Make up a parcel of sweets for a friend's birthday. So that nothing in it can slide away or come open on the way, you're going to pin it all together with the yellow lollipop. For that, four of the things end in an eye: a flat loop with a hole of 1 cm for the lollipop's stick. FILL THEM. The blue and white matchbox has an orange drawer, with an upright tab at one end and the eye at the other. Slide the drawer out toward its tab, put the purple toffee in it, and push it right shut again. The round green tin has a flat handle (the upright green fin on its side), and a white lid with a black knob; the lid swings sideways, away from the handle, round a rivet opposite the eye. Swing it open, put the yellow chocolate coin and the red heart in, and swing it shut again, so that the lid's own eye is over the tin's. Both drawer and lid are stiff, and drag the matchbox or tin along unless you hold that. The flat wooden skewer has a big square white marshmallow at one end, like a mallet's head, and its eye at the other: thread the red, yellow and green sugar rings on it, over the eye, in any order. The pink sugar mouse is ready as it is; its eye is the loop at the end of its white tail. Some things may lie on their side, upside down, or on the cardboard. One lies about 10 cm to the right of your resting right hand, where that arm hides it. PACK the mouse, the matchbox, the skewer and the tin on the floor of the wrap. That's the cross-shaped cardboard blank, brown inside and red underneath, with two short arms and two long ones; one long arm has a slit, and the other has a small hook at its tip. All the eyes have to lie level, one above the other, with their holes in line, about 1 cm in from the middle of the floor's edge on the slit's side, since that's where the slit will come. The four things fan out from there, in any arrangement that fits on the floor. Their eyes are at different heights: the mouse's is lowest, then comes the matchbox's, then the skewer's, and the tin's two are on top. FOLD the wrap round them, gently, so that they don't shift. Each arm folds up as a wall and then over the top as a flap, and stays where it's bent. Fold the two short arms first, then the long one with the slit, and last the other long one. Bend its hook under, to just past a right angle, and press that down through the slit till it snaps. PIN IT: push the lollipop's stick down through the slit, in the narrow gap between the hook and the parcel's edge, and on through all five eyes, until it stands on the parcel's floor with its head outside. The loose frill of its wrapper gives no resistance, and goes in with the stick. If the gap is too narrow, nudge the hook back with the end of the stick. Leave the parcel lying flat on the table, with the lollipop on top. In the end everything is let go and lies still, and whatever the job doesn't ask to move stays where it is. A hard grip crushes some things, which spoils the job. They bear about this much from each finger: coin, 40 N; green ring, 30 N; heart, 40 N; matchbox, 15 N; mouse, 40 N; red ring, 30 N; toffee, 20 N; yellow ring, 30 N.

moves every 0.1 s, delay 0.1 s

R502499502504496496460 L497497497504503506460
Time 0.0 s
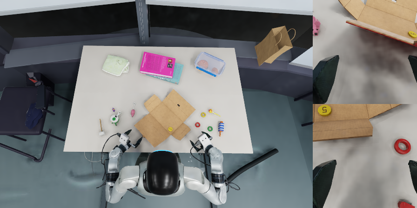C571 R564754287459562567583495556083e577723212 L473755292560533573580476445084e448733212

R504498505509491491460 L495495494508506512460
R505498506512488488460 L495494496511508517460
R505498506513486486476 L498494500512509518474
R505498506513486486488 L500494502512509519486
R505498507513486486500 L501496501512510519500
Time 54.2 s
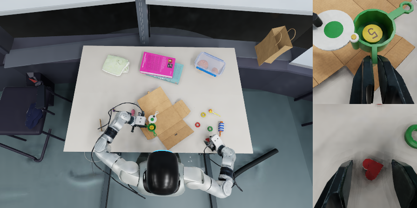C571 R584767285457570558581501559043e583720220 L488752302570570484481497402006e436710267

hold
R500500501500501500471
R500500501500501500471
R500500500500500500482
R500500500499500500491
R500500500500500500491
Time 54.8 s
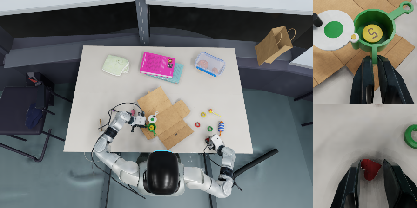C571 R584767285458570558581501558024e583720219 L488752302570570484481497402006e436710267

R500500500500500500491
hold
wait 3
R500478500
R500456499
R488443503500496501490
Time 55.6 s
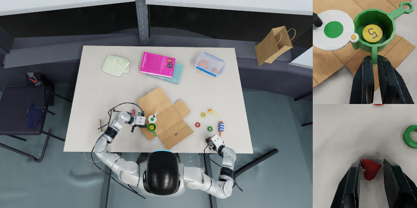C571 R585764284459571557581501558024e583718219 L488752302570570484481497402006e436710267

R476442508502492503490
R465460509502491503490
R461476508502493503490
R460487507501494502490
R459491507500494501490
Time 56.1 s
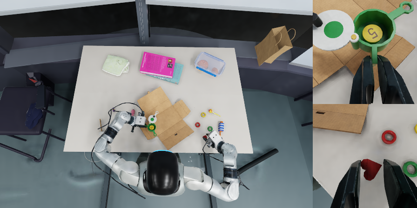C571 R573747287451569553575502567024e586710218 L488752302570570484481497402006e436710267

R458495506500493501490
R459498505499493502490
R459499504499493502490
R458499504498493501490
R459500503498494501490
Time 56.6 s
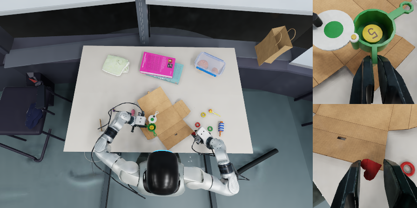C571 R555744291444567549567501574024e588711225 L488752302570570484481497402006e436710267

R459501502498494501490
R459503501497494501490
R460503501497493501490
R460504500497493501490
R460505500497493501490
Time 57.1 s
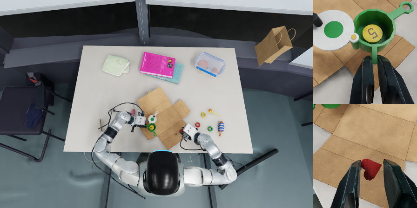C571 R537742295438566544558501581024e587713238 L488752302570570484481497402006e436710267

R460504500497493501490
R461504501496493500490
R460504501496493499490
R462505502497494499490
R462505502497494499490
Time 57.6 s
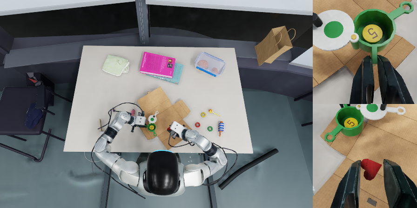C571 R519740297432564536549502587024e581719254 L488752302570570484481497402006e436710267

R463504504498494499490
R465502505499494499490
R477503503499496499490e485496519
R481503504499497499490e489495514
R482502504500497500490
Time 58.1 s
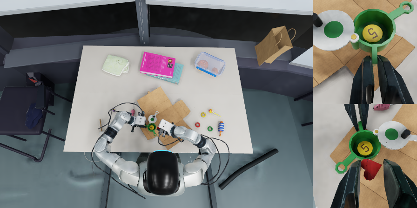C571 R505741298430565529541504591024e570722266 L488752302570570484481497402006e436710267

R479500503500496501490
R484500504501497500490
R487499505
R488499504502498500490
R489498504
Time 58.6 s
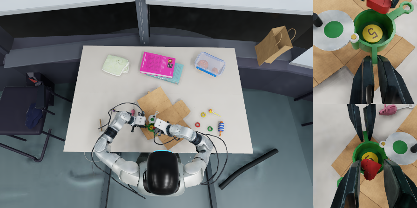C571 R498743299428565525537506593024e566722270 L488752302570570484481497402006e436710267

R489497505
R489497504502498501490
R491497504
R494497504
R495496503
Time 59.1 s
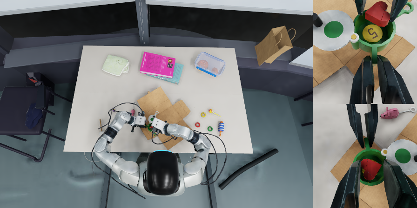C571 R495743300428565525536505593024e564722271 L488752302570570484481497402006e436710267

R496495502
R496495502
R496495502
R496495502
R498497502
hold
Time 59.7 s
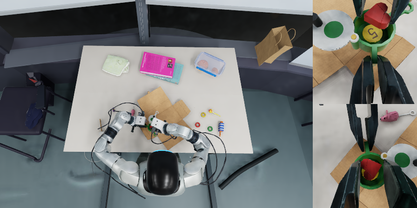C571 R494742300427564525536504593024e563721272 L488752302570570484481497402006e436710267

hold
hold
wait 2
R500503499
R499506499
R499508498
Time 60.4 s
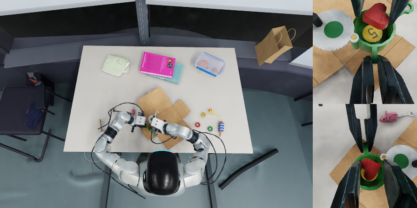C571 R494743301427564525535503593024e563721272 L488752302570570484481497402006e436710267

R500510498
R500510498501500499490
R500508499
R501505499
R500502499
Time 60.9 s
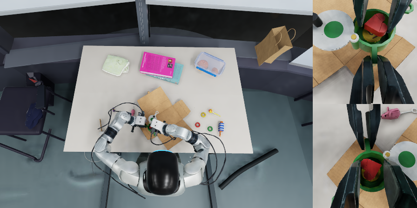C571 R494746300428564526535502594024e564723271 L488752302570570484481497402006e436710267

hold
hold
R501501499500500500514
R501501499500500500514
R500500499500500500510
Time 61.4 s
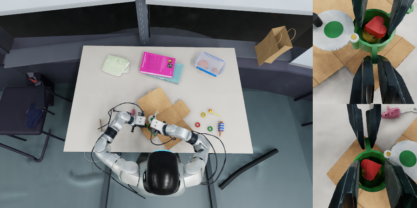C571 R494746300428564526535502594030e564723271 L488752302570570484481497402006e436710267

hold
hold
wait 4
R503488500
R506477499
R505467501500494502500
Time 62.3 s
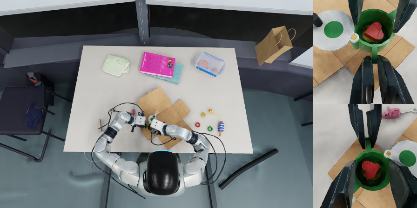C571 R494744300428564526535502594036e564722271 L488752302570570484481497402006e436710267

R504464505500489503500
R503474513500484504500
R501485521500481505500
R502496527502480504500
R503500528502479504500
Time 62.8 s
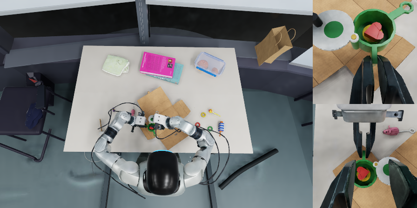C571 R495733304421560510515504599036e566712275 L488752302570570484481497402006e436710267

R505504528503480504500
R504506526503481504500
R504505519503487503500
R504508513502491501500
R504509507502494501500
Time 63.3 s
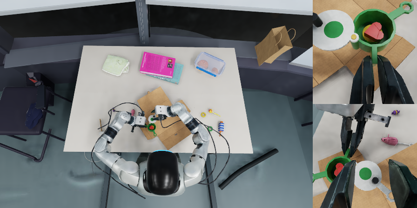C571 R496734313417554490489502599036e560710279 L488752302570570484481497402006e436710267

R502509505502495501500
R502507505502496501500
R501508504501496500500
R501508504501497500500
R501507504501497500500
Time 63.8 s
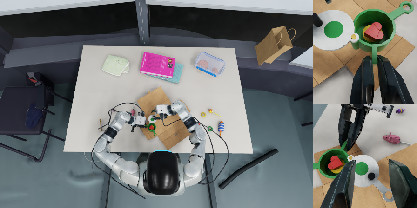C571 R497739315417553484482501598036e556712280 L488752302570570484481497402006e436710267

R501505503501497500500
R501503502
R501500502
R500498501
R500498501
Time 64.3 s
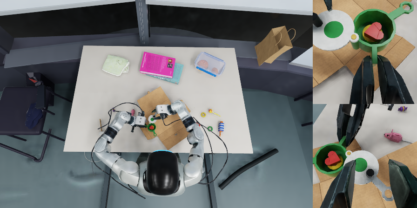C571 R497741315417553482480501598036e553712281 L488752302570570484481497402006e436710267

R500498501
R499498501
hold
hold
hold
hold
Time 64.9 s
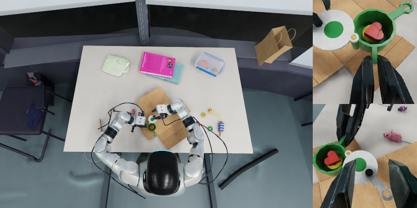C571 R497741316417553482479500598036e553712281 L488752302570570484481497402006e436710267

R499504500
R499507499
R500509499
R501511499
R500511499
R500511499
